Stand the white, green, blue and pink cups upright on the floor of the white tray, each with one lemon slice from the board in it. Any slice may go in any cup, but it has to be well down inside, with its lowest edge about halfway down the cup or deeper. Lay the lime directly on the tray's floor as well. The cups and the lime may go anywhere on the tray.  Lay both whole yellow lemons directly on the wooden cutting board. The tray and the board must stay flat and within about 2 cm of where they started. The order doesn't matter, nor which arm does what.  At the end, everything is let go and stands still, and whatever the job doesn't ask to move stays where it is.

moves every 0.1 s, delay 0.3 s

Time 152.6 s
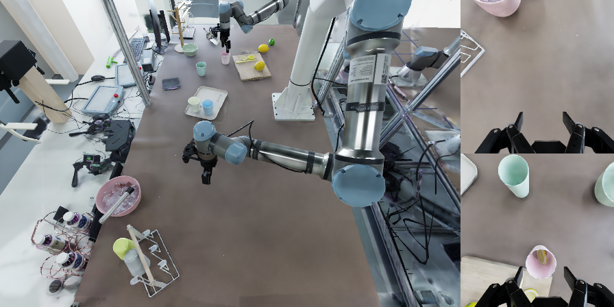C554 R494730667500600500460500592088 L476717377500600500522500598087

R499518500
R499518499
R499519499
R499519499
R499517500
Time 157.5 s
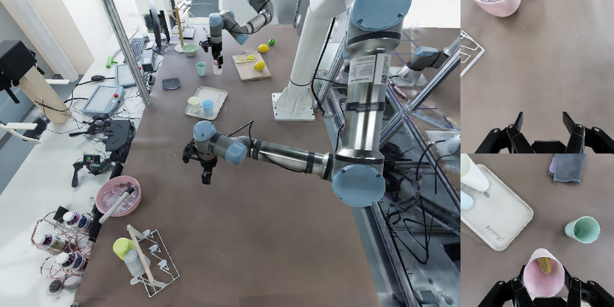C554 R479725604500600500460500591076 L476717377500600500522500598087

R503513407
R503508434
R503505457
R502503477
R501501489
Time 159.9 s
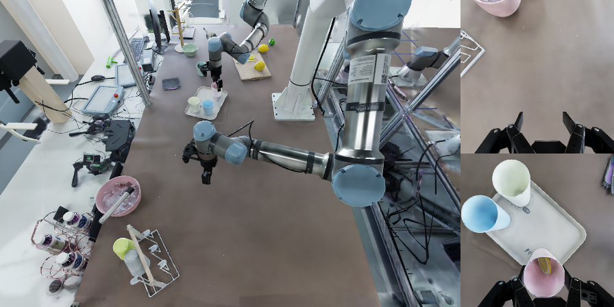C554 R479737560500600500460500591076 L476717377500600500522500598087

R501504502500500500514
R500503502500500500512
R500502502500500500512
R500501502500500500512
R500492502500500500512
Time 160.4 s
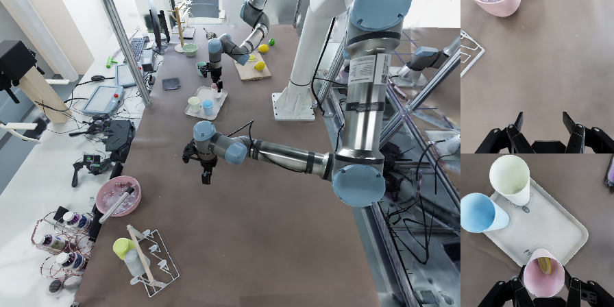C554 R479739560500600500460500591076 L476717377500600500522500598087

R500483501
R503467505500499500483
R504453509500497500483
R514446526500494500483
R523443541500491500490
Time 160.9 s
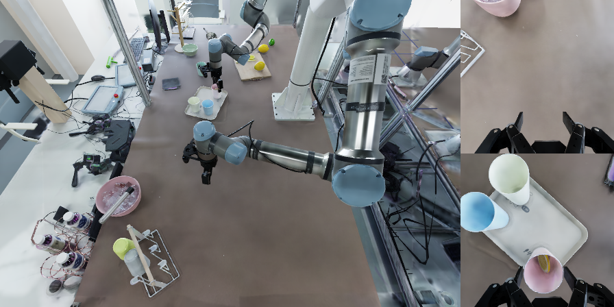C554 R479738561500600500459500591088 L476717377500600500522500598087

R532443554500488500491
R537444563500487500500
R530457550500489500500
R531458553500489500500
R533458555500489500500
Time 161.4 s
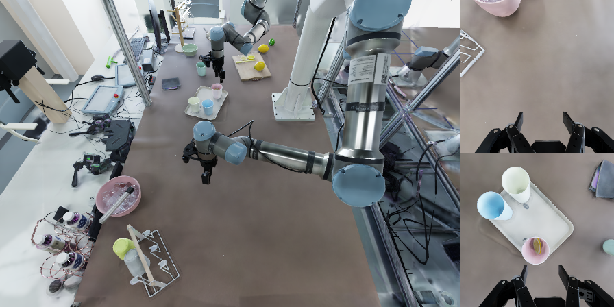C554 R484723569500600500453500588071 L476717377500600500522500598087

R534456557500488500500
R536455559500488500500
R532459553500489500500
R528464547500491500500
R522472536500493500500
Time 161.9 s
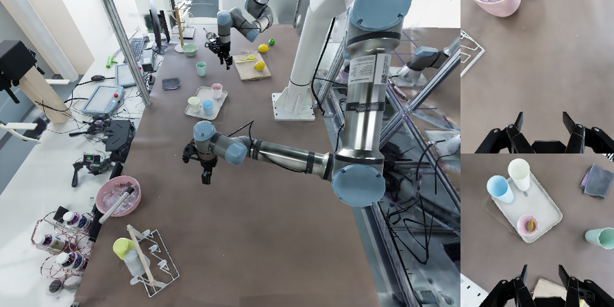C554 R494710586500600500443500582071 L476717377500600500522500598087

R516479527500495500500
R510486517499497501500
R506491510
R503494505
R501496502
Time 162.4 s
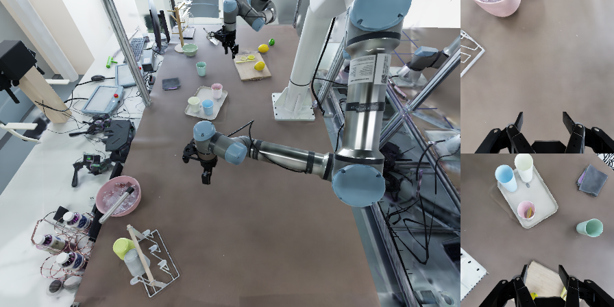C554 R502701599501600500436500577071 L476717377500600500522500598087

R500497501
R499497500
R499498500
hold
hold
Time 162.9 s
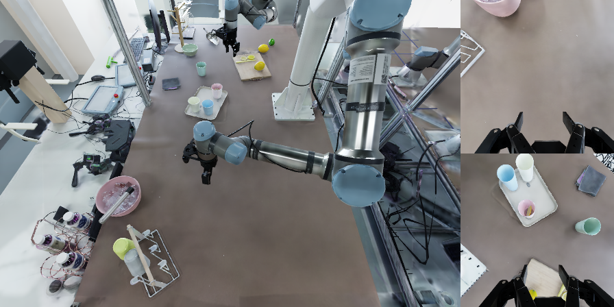C554 R503699601500600500435500576071 L476717377500600500522500598087

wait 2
R501503502501499499500
R503512507501497499500
R507524516501495499500
R512540528501493500500
R519555541500490500500
R526567554500487500500
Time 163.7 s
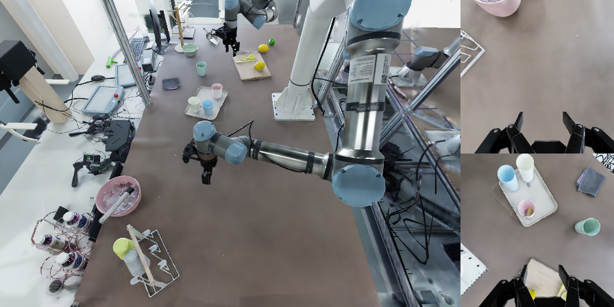C554 R503700601500600500434500575071 L476717377500600500522500598087

R535575567500485500500
R544579579501483500500
R552578590501482500500
R543559573501486500500
R548554579500485500500
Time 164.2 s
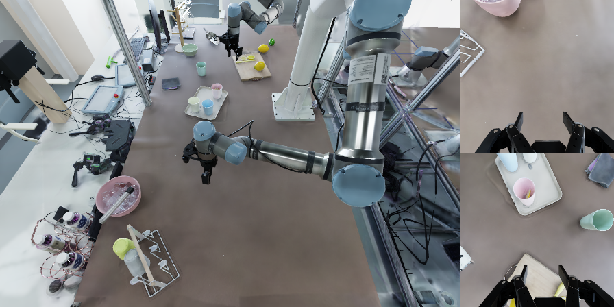C554 R509716614500600500426500568071 L476717377500600500522500598087

R553548584500485500500
R561544593500483500500
R566538600500482499500
R567529600500483499500
R564520595500484499500
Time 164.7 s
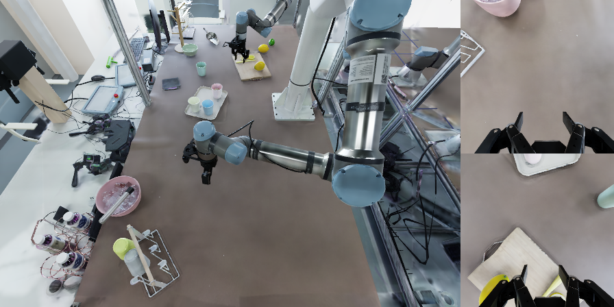C554 R523734638500600500416500555071 L476717377500600500522500598087

R557512585500486500500
R548505570500489500500
R536502552500492500500
R524500534500495500500
R514500520500497500500
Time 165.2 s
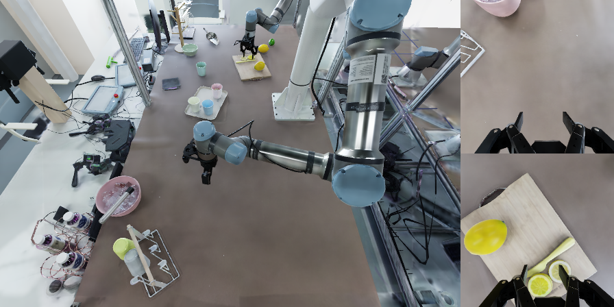C554 R541743665500600500408500540071 L476717377500600500522500598087

R508500511
R504501506
R502501504
R502501503
R501501502
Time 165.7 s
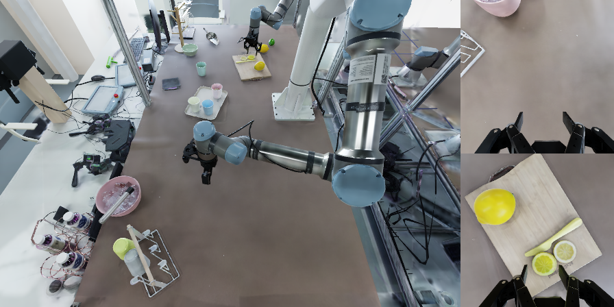C554 R548743675500600499406500535071 L476717377500600500522500598087

hold
hold
hold
hold
R497503499500495500500
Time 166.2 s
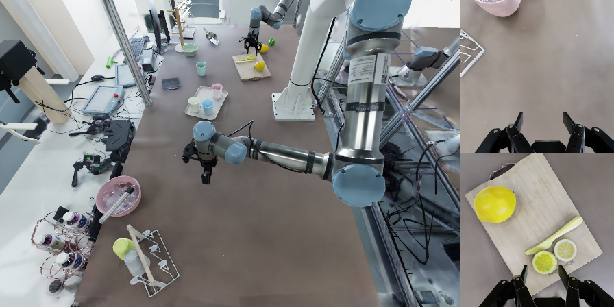C554 R549743676500600499406500534071 L476717377500600500522500598087

R495506499500490500500
R495507499500490500500
R495508498500492500500
R496509498500495500500
R497510498
R498510498
R499510497
R499508497
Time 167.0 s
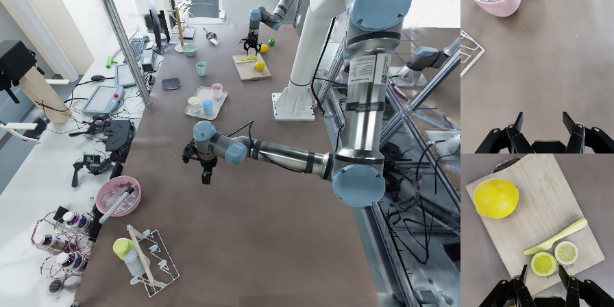C554 R548745677500600500404500526071 L476717377500600500522500598087

R499507497
R499505498
R499503498
R499502498
R499501498
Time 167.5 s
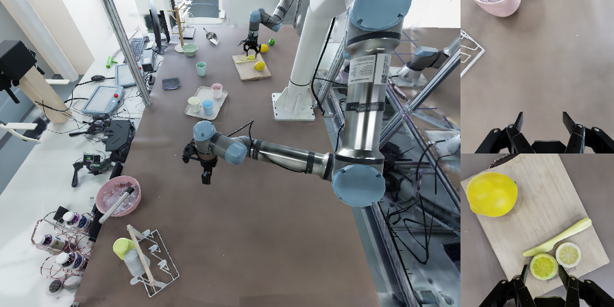C554 R548748676500600500403500526071 L476717377500600500522500598087

R499501497500500500460
R499501498500500500460
R499500498500500500460
hold
R500500500500500500460
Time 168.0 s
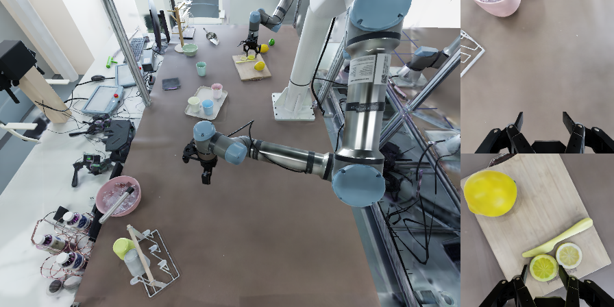C554 R548749676500600500403500526071 L476717377500600500522500598087

R500499500500500500460
R500499500500500500460
R500499500500500500460
hold
hold
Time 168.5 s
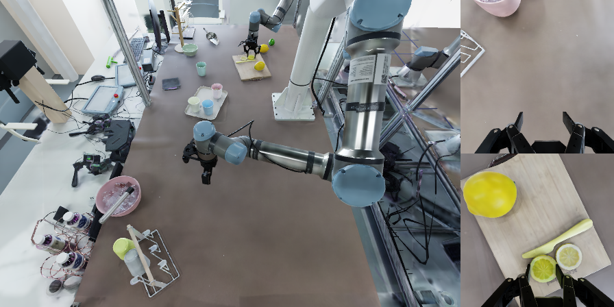C554 R547749676500600500403500526057 L476717377500600500522500598087

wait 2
R500491501
R500482501
R491470497501500502490
R481461493501500504490
R463455484502500506490
R449451478502500507490
R441452474502500508490
R437453471502500508490
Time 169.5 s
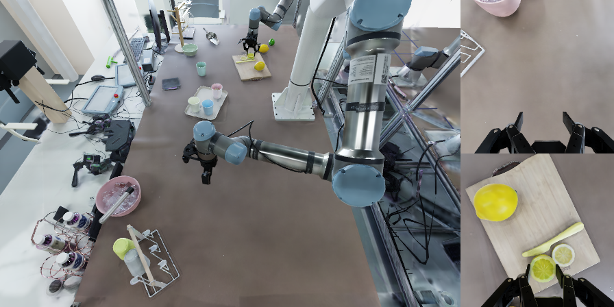C554 R545743675499600500403499526057 L476717377500600500522500598087

R443459474502500507490
R450465477502500507490
R462473482501500505490
R471480487501500504490
R481487492
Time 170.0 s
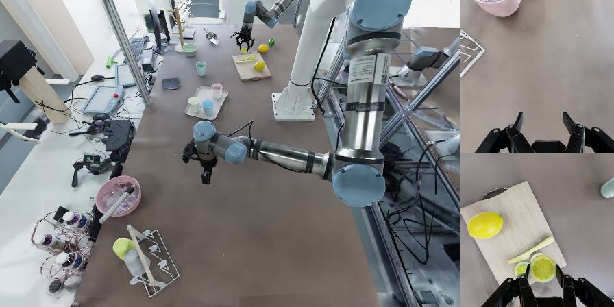C554 R529729667491600502404491526057 L476717377500600500522500598087

R489493495
R494496497
R497498498
hold
hold
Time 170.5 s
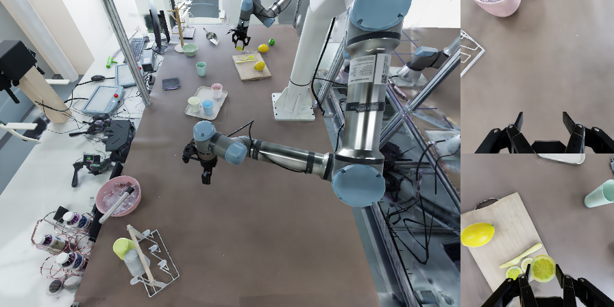C554 R521723664487599503404487525057 L476717377500600500522500598087

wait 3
R494503499
R479508494500500502490
R455515486501500505490
R427522475502500508490
R399524463503500511490
R376521450504500514490
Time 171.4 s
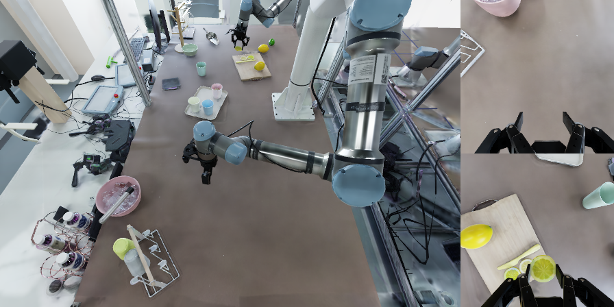C554 R518723663486599503404486525057 L476717377500600500522500598087

R398515458503500511490
R388507450503500512490
R382498445503500513490
R406495455503500510490
R400488450503500511490
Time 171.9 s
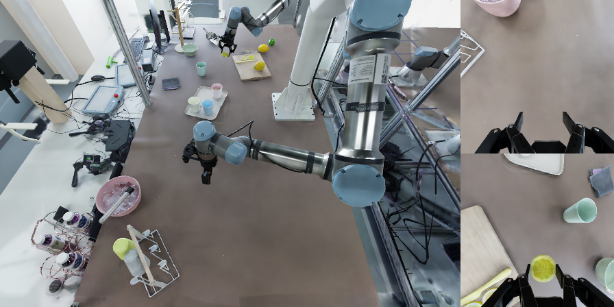C554 R490729652475597506406475525057 L476717377500600500522500598087

R404482449503501510490
R409478451503501510490
R426479459503501508490
R449484471502500505490
R470490483501500503490
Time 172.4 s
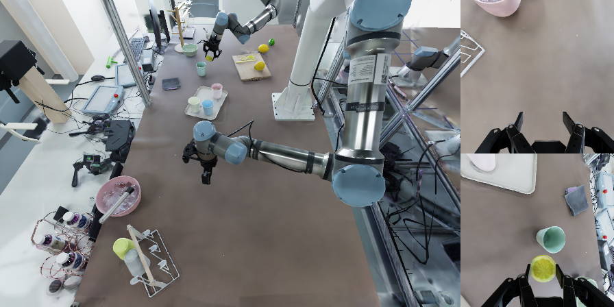C554 R460728637464593509410463524057 L476717377500600500522500598087

R484495492
R492498497
R496500499
hold
hold
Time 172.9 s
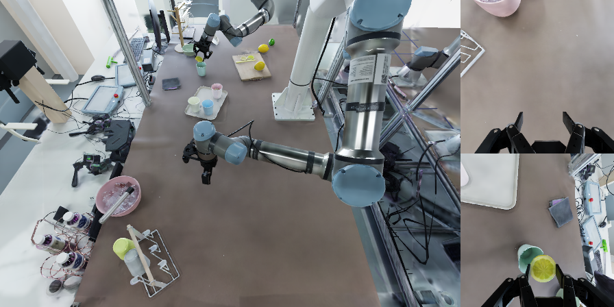C554 R445723628459591511412458523057 L476717377500600500522500598087

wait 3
R501503501
R501506501
R501510501
R501514500
R502518500
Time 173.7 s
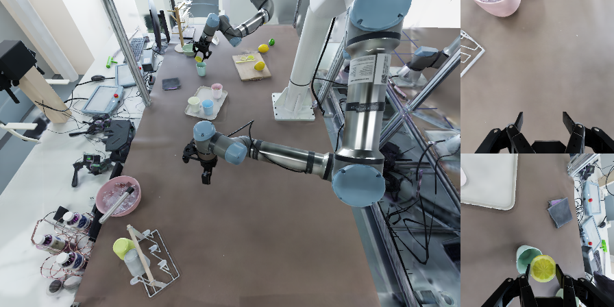C554 R444723628459591510412458523057 L476717377500600500522500598087

R502520500
R502521500
R501521499
R501518499
R501516499
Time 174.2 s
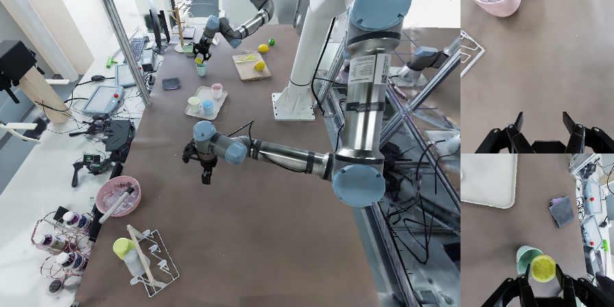C554 R444727628459591511412458523057 L476717377500600500522500598087

R501515498
R501513498
R502511498
R502508498
R502506499
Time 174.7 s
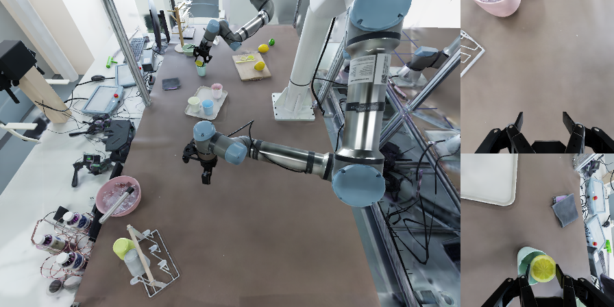C554 R444732628459591511412458523057 L476717377500600500522500598087

R501505499500500500514
R501504499500500500508
R501502499500500500508
R501501498500500500508
R502497498500500497508
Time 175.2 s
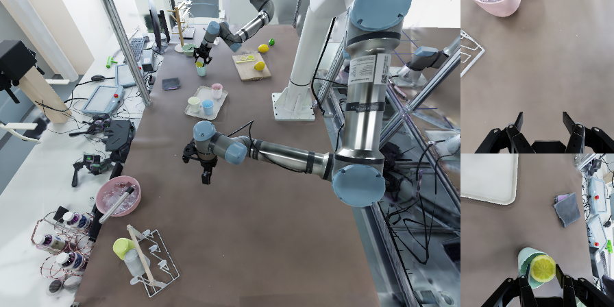C554 R444734628459591511413458523057 L476717377500600500522500598087

R502494498499500495500
R503491498497500488500
R503488499495500482500
R506488499493500476523
R508488499492500472523
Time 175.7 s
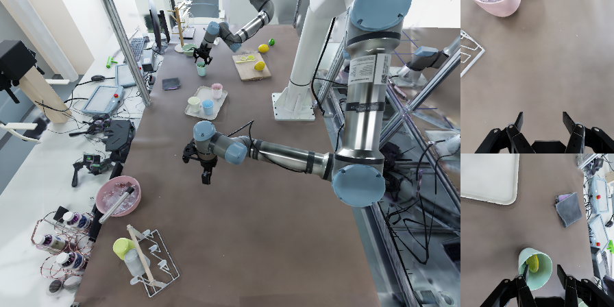C554 R444734628461591511412459524065 L476717377500600500522500598087

R509488498492500470523
R510488498492500470523
R507490498494500478514
R505492499496500485500
R502495499497500492500
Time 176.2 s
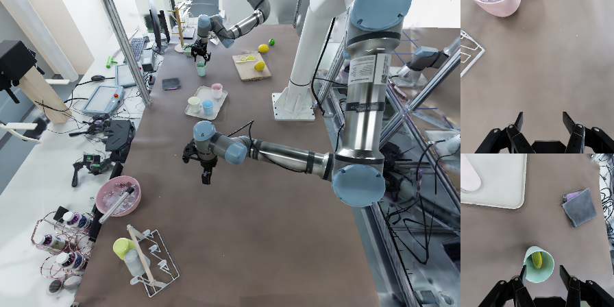C554 R446731627484599505405483525081 L476717377500600500522500598087

R501497500499500496500
R500498500
hold
hold
hold
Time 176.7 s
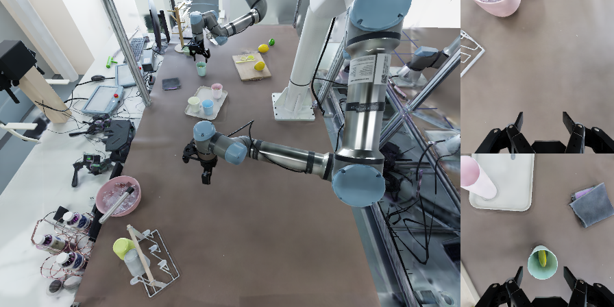C554 R448730627500600500403499525087 L476717377500600500522500598087

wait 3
R500503500
R500506501
R500510501
R500513501
R501516500
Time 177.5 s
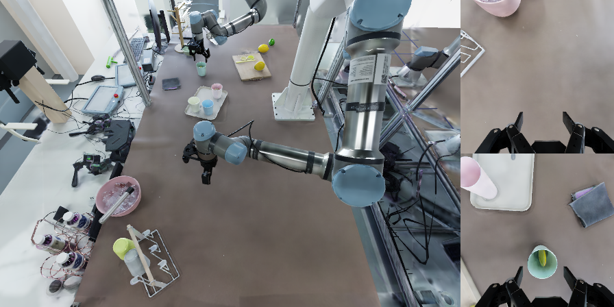C554 R447729627500600500403500525087 L476717377500600500522500598087

R502518500
R502520499
R502520499
R501521499
R501521498
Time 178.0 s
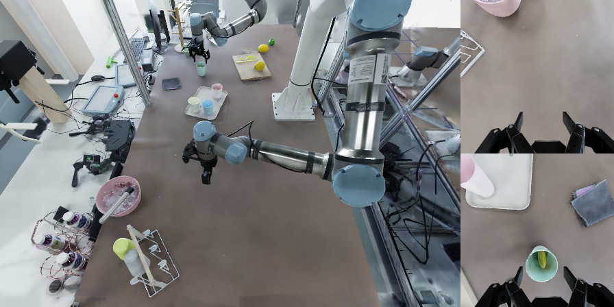C554 R447733628500600500403500526087 L476717377500600500522500598087

R501519498
R501517498
R501513498
R501510498
R501506499
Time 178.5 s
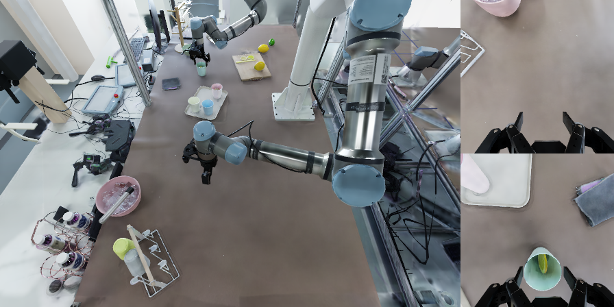C554 R447738628500600500403500526087 L476717377500600500522500598087

R501503499
R501501499499500500460
R501499498499500500460
R502498498500500500460
R502497499
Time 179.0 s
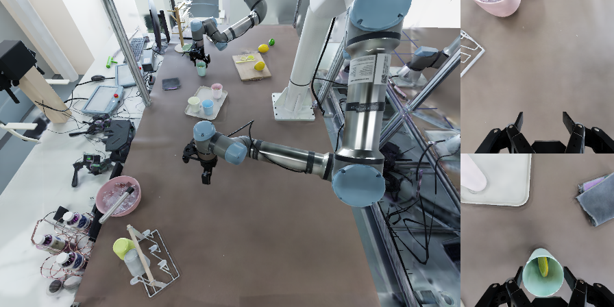C554 R447741628500600500403500526087 L476717377500600500522500598087

R502496500500500500460
R501495501500500500460
R501489501500500500460
R501483501500500500460
R502473494500497499490
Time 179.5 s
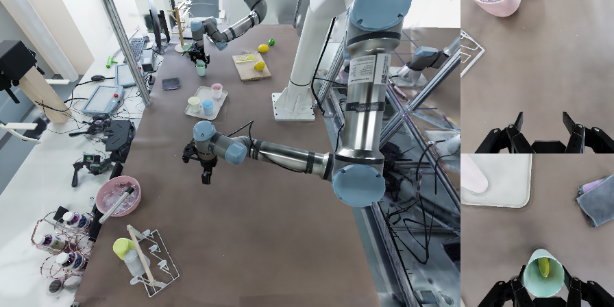C554 R447740627500600500403500525077 L476717377500600500522500598087

R503465488500494499490
R504466481500491499490
R505468475500490500490
R504475476500491500490
R504482479500493500490
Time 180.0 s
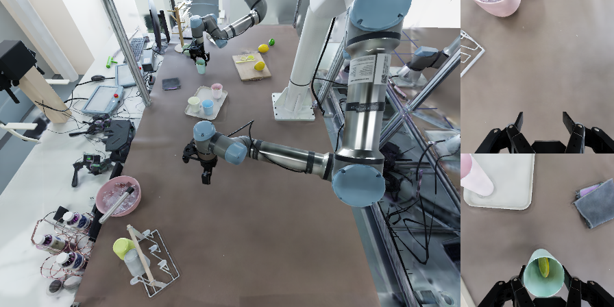C554 R448734626500600500403500524077 L476717377500600500522500598087

R503489485500495500490
R503494490
R502497493
R501499496
R501500497
